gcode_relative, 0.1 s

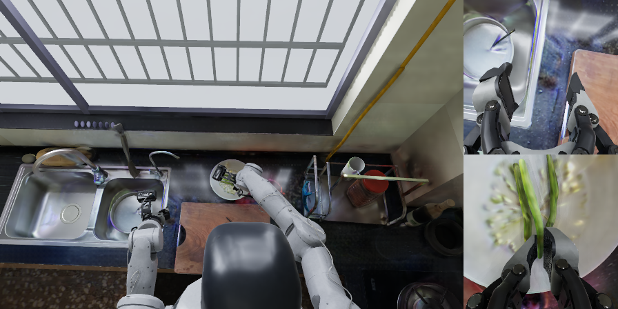R 556 14 228, 27 22 -94, 90 -40 17, 6. L 385 329 340, 64 10 -76, 15 -99 0, 59. Camera 70 14 1516, 44 2 -90, 3 -100 -1

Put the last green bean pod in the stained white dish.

T1 G91 G1 X0.0 Y0.0 Z0.0 A0.0 B0.0 C0.0 S27.6
T2 G91 G1 X0.0 Y0.0 Z0.0 A0.0 B0.0 C0.0 S59.9
